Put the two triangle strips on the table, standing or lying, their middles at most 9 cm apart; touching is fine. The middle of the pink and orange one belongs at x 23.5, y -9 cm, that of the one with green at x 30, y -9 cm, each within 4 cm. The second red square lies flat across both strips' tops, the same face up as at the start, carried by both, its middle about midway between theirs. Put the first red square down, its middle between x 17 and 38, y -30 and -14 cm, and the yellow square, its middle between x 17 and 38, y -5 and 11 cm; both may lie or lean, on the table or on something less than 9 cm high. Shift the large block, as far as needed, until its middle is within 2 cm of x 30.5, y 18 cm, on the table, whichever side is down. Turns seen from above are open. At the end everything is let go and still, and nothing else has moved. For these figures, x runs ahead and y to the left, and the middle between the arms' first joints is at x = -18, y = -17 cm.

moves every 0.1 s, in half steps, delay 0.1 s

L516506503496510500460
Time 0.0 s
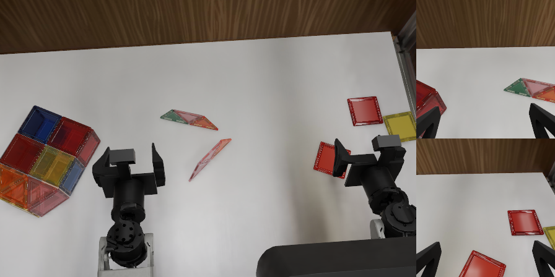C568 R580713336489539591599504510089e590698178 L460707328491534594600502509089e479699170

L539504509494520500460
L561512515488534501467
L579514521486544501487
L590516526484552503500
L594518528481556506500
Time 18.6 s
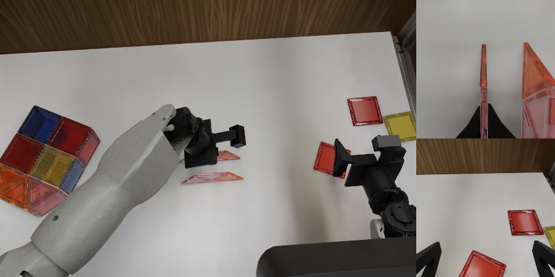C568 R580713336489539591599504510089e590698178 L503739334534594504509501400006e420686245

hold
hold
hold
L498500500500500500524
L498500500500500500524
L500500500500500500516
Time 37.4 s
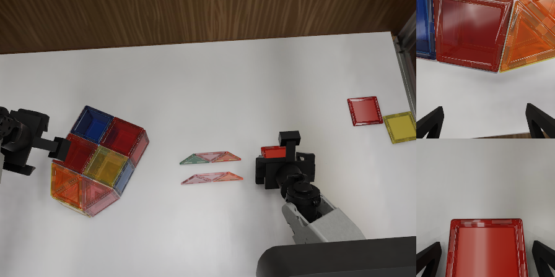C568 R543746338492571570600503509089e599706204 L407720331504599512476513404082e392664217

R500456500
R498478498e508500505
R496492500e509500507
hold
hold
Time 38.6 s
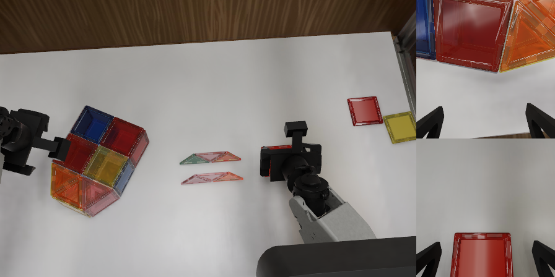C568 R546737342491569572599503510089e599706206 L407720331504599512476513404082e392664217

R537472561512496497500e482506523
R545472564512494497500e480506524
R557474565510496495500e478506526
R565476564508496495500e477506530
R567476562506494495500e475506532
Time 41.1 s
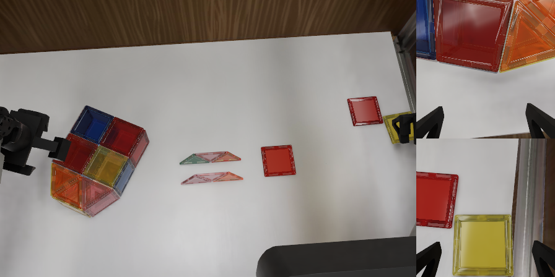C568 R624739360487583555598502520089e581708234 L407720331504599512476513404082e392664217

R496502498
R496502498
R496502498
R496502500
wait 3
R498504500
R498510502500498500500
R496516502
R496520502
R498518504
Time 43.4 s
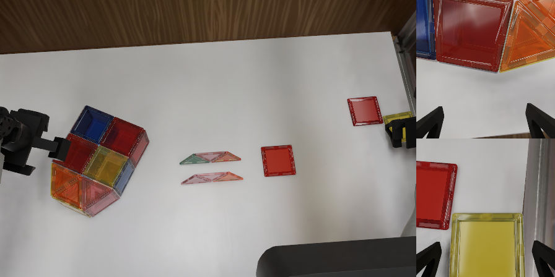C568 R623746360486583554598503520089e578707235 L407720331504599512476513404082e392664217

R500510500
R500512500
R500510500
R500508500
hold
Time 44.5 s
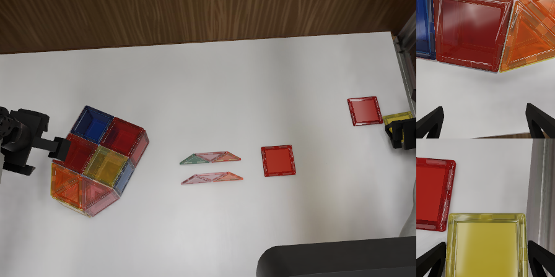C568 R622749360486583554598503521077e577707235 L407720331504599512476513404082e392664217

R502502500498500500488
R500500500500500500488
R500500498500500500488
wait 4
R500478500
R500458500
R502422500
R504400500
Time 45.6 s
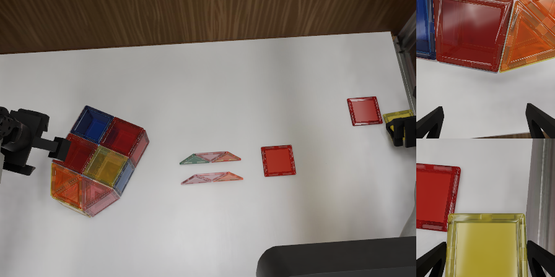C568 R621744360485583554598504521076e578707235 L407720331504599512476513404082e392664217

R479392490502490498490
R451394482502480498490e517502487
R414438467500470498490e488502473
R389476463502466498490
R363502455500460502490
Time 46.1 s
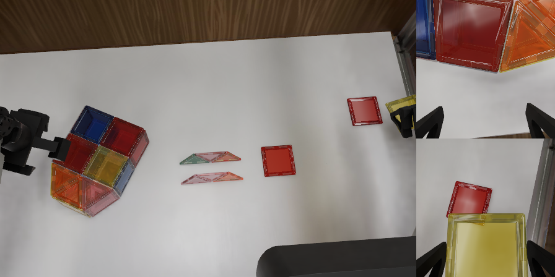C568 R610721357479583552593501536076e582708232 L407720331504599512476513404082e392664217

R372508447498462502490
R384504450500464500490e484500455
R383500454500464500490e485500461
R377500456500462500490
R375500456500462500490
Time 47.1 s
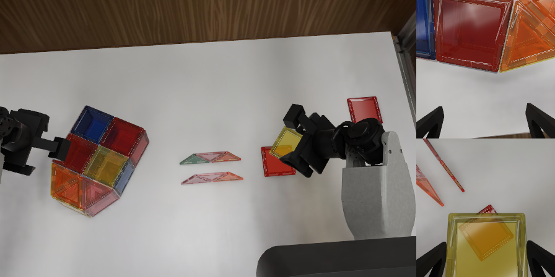C568 R542722334449582524548504588076e579708218 L407720331504599512476513404082e392664217

R389500463502464498490
R385498464502462500490
R379496462500460500490e509502541
R379496464500462500490e508500551
R384496468502462500490
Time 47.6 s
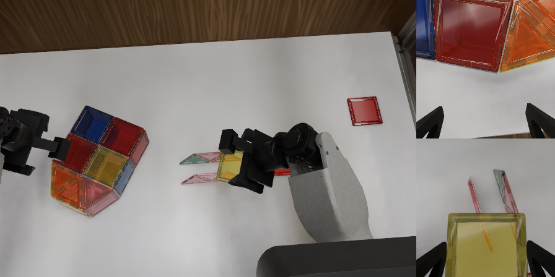C568 R510723322444583505516504599076e579708222 L407720331504599512476513404082e392664217

R390498471502464500490
R382498466500464500490e483494565
R371494463500462502490e480492575
R380496470502462500490
R405532486504470498490
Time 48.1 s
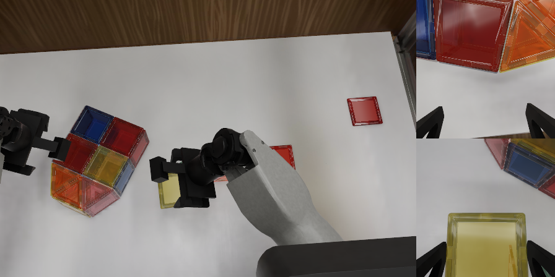C568 R480723310445582485481505598077e575707236 L407720331504599512476513404082e392664217

R411560481502474500490e474488546
R445580483500486502490e500494530
R488590495500494498490
R515576517
R510560501
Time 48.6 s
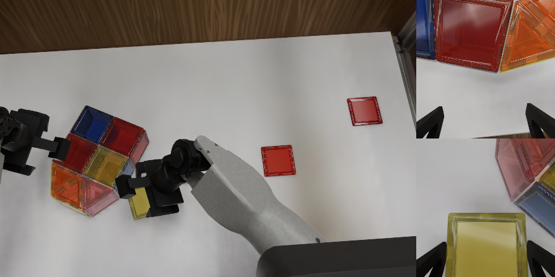C568 R465739308447582480467502594077e570705243 L407720331504599512476513404082e392664217

R500536494e513500509
R498524496e515500513
R502516502
R507512513
R504506504
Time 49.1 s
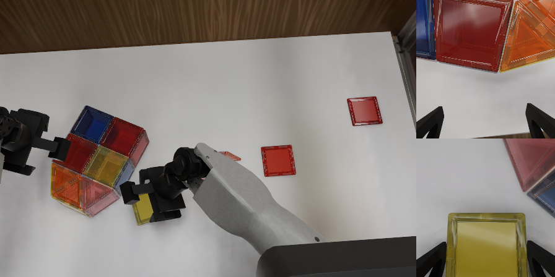C568 R465747307448582478466503594077e572706244 L407720331504599512476513404082e392664217

hold
hold
hold
R500500502500500500514
R500500502500500500514
R500500502500500500511
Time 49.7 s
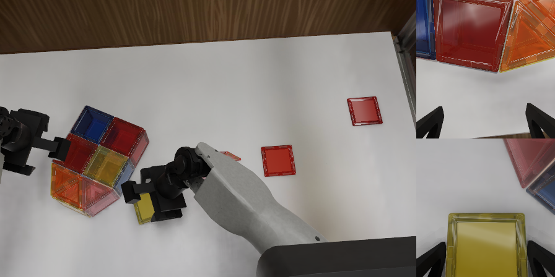C568 R465747307448583479467503594083e572705244 L407720331504599512476513404082e392664217

hold
hold
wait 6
R500482500
R500466498
R500440500
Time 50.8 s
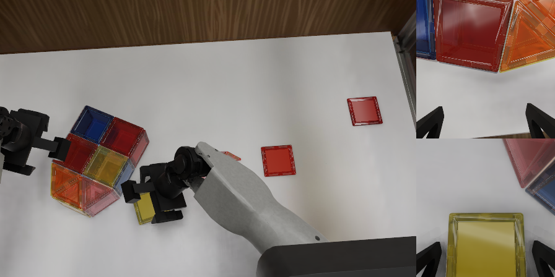C568 R465746307448583478467504594089e572705244 L407720331504599512476513404082e392664217

R502426504
R502426504e521494534
R502434504e521494538
R506452504
R505464506
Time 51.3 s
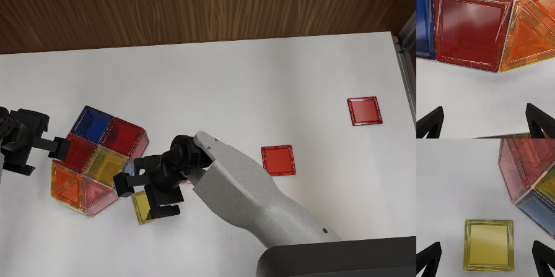C568 R465730307448582478466503594089e575704250 L407720331504599512476513404082e392664217

R502484500
R504496500e509498509
Re509498509
R504502500
hold
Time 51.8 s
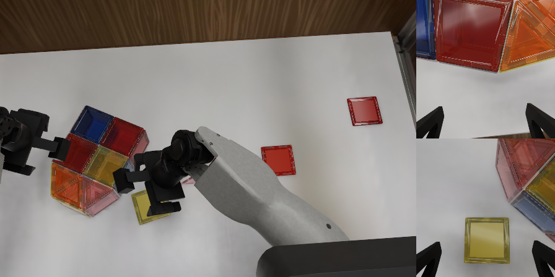C568 R465726307448583479466503594089e576704252 L407720331504599512476513404082e392664217

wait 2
R501498506500502502500e500500498
R504494522500508506500e500502496
R508488547501518512500e501502490
R518484572501528516500e499504484
R529482587500536520500e498506478
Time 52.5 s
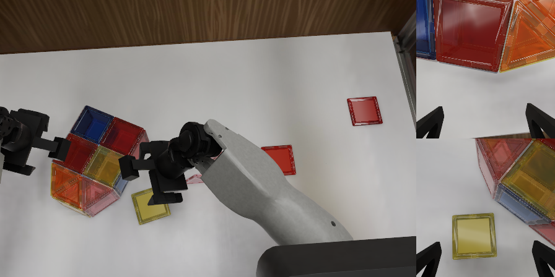C568 R467724315442580485475500597089e576704251 L407720331504599512476513404082e392664217

R546482604500544522500e498508472
R567484616500552522500e499508468
R590490624500558522500e499508464
R616498624500560522500e501508460
R647510620501564518500e503508458
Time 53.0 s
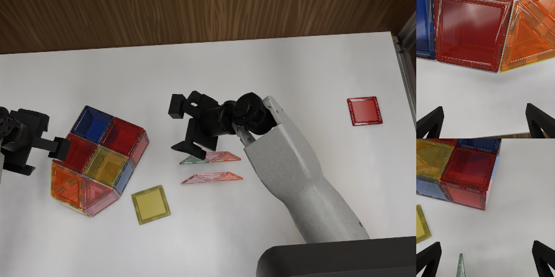C568 R486720348428567518522497598089e577706245 L407720331504599512476513404082e392664217

R673520611499568516500e504508454
R695530592497570514500e504508452
R709540571497570510500e506508450
R717548546497566508500e506506450
R719550522496562506500e506504452
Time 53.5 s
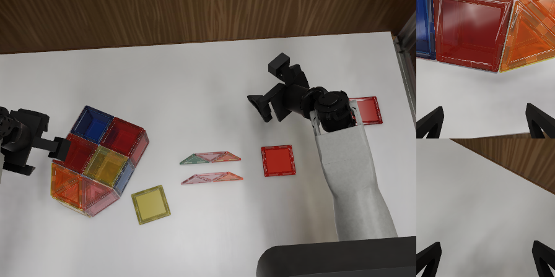C568 R538725375446558561576502565089e579707235 L407720331504599512476513404082e392664217

R715552502494560501500e506504456
R694546486494554500500e505502460
R667540474496546500500e503502464
R633534469496536500500e500500470
R597526470496526500500e500500478
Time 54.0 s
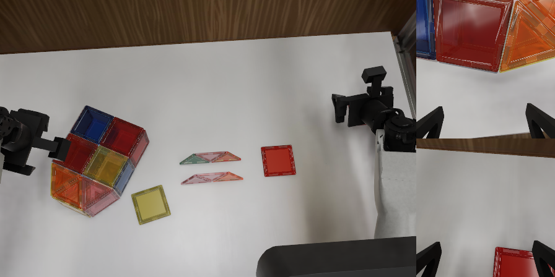C568 R591736375482561578598503520089e581708226 L407720331504599512476513404082e392664217

R552514480498514502500e499500486
R513504491e499500494
R496500498
R494500500
R494500501
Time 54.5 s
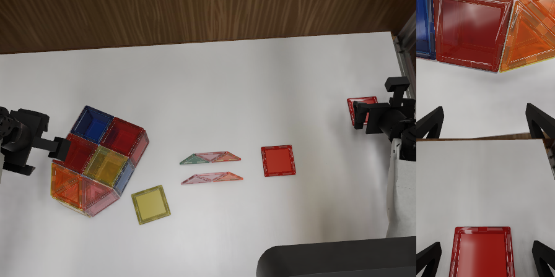C568 R602739372490562578599503510089e582708223 L407720331504599512476513404082e392664217

R494500500
R496500500
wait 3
R500506500
R498510500
R498516500
R498522500e516500495
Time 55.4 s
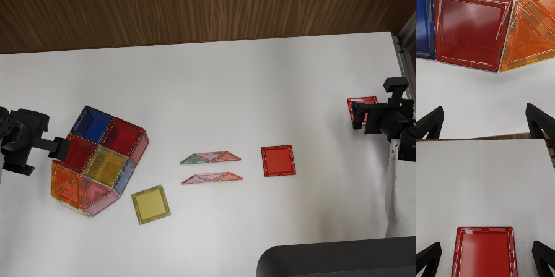C568 R601739372489561578599504510089e582708223 L407720331504599512476513404082e392664217

R498526500e523500494
R500530498
R512530497
R508526497
R504520498
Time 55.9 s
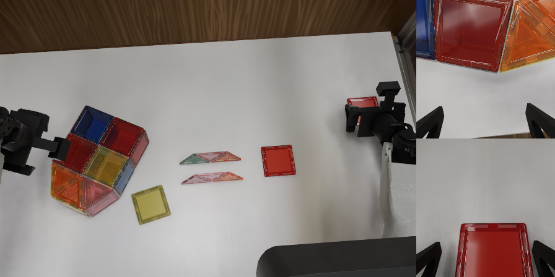C568 R599745372488561578599505511089e583708223 L407720331504599512476513404082e392664217

R504516498e520500496
R504514498e524500496
R508514497
R508512495
R504512494
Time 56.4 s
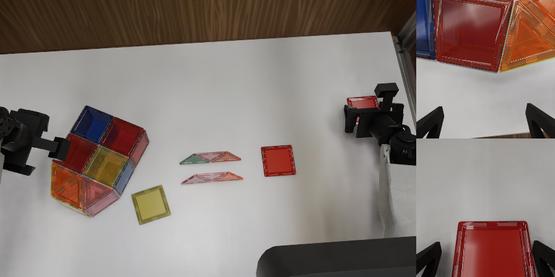C568 R599747373489560579599505511089e586708223 L407720331504599512476513404082e392664217

R504512494
R506512495
R504512494
R504510494
R502510494
R502510494
R502508496
R500508496
R500508496
R500506496
R500506496
R500506496
R500506496
R500506496
R500506496
R502506496
R500506498
R500506496
R500506496
R500502496
R500496498
R500492496
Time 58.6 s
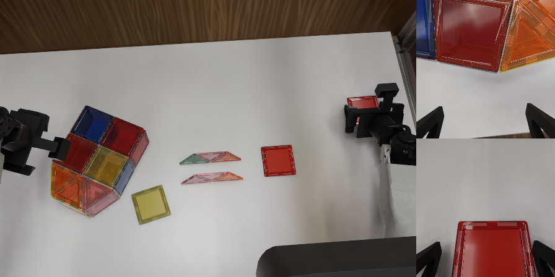C568 R599747373488560579599505511089e586708222 L407720331504599512476513404082e392664217

R500486498
R500484500
R500480502e516500497
R500478504e518500497
R503476506
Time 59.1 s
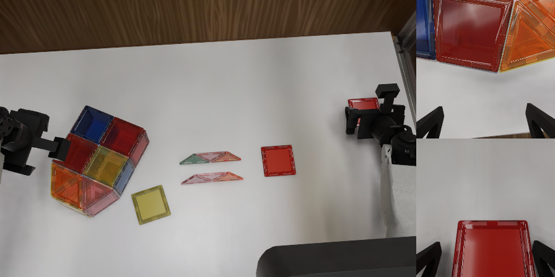C568 R599747371489562577599505510089e587708222 L407720331504599512476513404082e392664217

R499476508
R497478510
R497478512
R497476512
R499476512
R499478512
R497482510
R497488508
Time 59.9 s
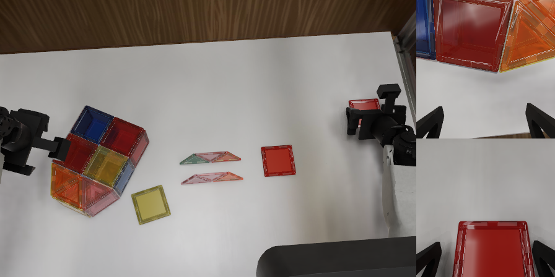C568 R600746371489563577599505510089e589708221 L407720331504599512476513404082e392664217

R500492504
R500494504
R500496502
hold
hold
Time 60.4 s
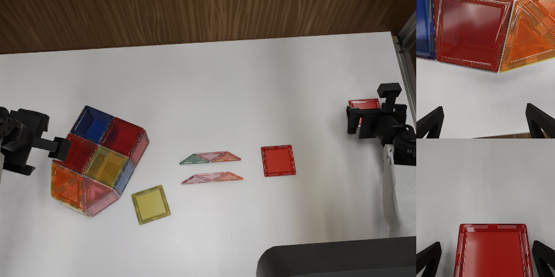C568 R600745371489562578599505511089e589708221 L407720331504599512476513404082e392664217

hold
R504502500
R506506499500502500500
R508512497
R508518497
R506520497
R502518496
R500514498
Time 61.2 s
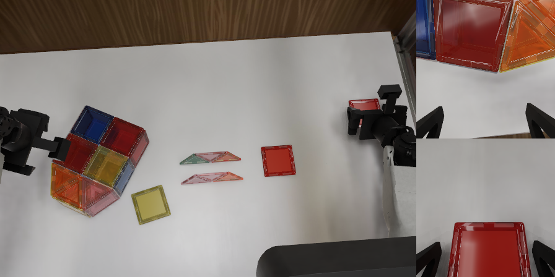C568 R601747371489561578599504510089e589708221 L407720331504599512476513404082e392664217

R502514498
R502510498e512500497
R502506498e512500497
R504506496
R502506496
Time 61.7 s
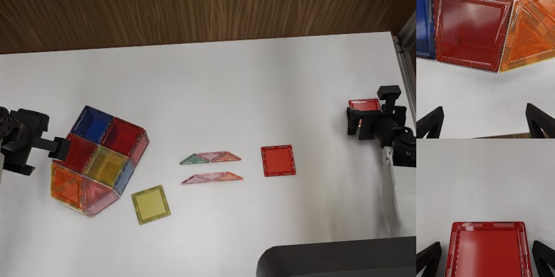C568 R601748371489561578599505510089e590708221 L407720331504599512476513404082e392664217

R502506496
R500504498
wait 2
R500502498500500498475
R500502498500500498475
R500502498500500500486
R500502498500500500488
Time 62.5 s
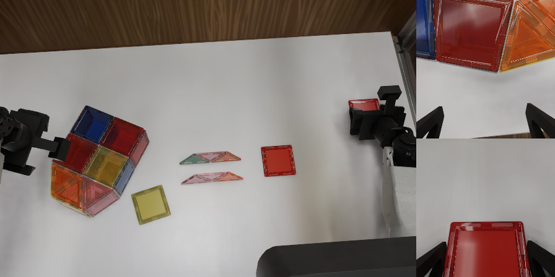C568 R601748371490561579599505510077e590708221 L407720331504599512476513404082e392664217

R500502500500500500488
R500502500500500500488
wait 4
R500480500
R498458500
R469438489500486500490
R439422483502474500490
R410438467502460498490
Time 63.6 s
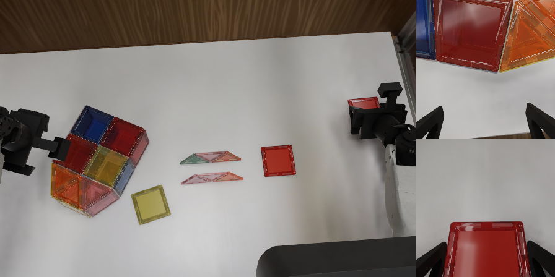C568 R597741369485562577599505515077e593708220 L407720331504599512476513404082e392664217

R397458457502454498490
R392470451502450498490
R396470451502450498490
R394466453504450498490
R393466455504450498490
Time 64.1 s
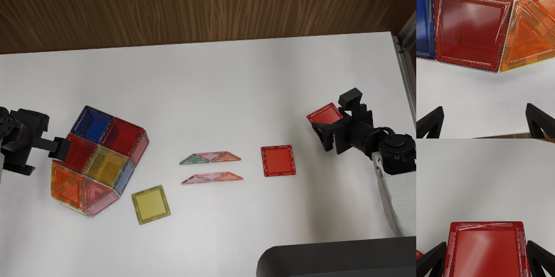C568 R568734357454562563583506555077e607706216 L407720331504599512476513404082e392664217

R391464459504450498490
R391460463504450498490
R391456465506450500490
R391458465506450500490
R391460463504450500490
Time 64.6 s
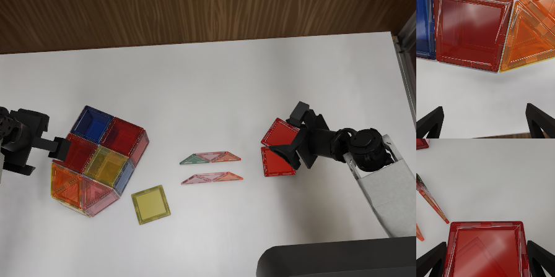C568 R538728343430562536550506586077e618703224 L407720331504599512476513404082e392664217

R391460465504450500490
R392460469506452500490
R392460471506452500490e473496584
R404468474504458500490
R411478481504466502490
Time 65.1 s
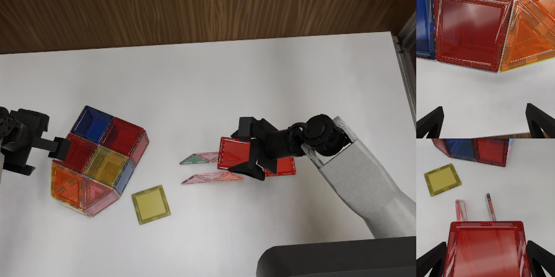C568 R511723331422562502508506600077e618702241 L407720331504599512476513404082e392664217

R437494489504476504490
R462510495504486502490
R484518501
R494516501
R496508502
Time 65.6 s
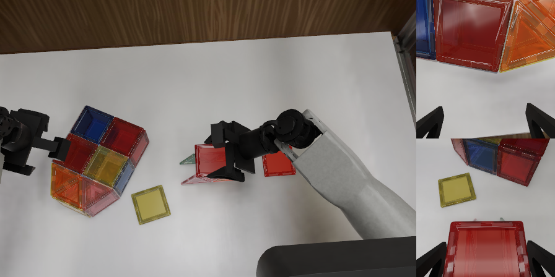C568 R500725328422562492493504600077e612702249 L407720331504599512476513404082e392664217

R496504500
R496498500
R494496500
R494494500
R494494500
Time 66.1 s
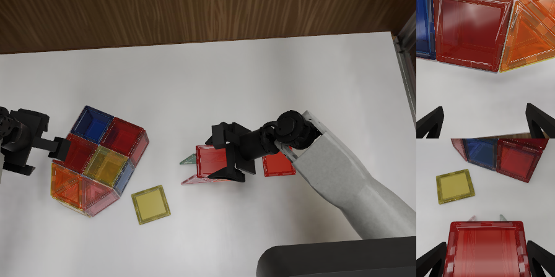C568 R500727328422562492493504600077e612702249 L407720331504599512476513404082e392664217

R494492500
R494492500
R494492500
R496494500
R498496500
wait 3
R500504502
R500508500
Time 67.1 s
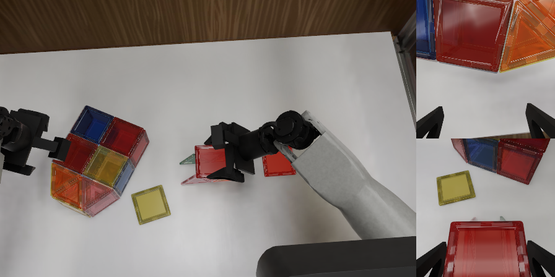C568 R500727328422562492492504600077e612702249 L407720331504599512476513404082e392664217

R500512500
R500516500
R500516500
R500516498
R500512498
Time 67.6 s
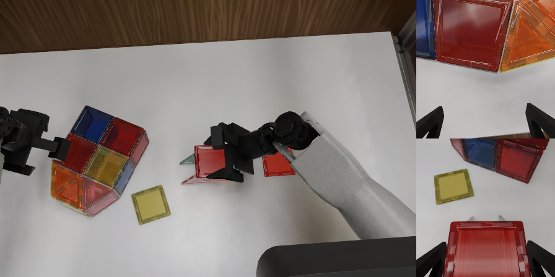C568 R499729328421561492492503600077e611702249 L407720331504599512476513404082e392664217

R502512498
R500508498
R500506498
R500504498
hold
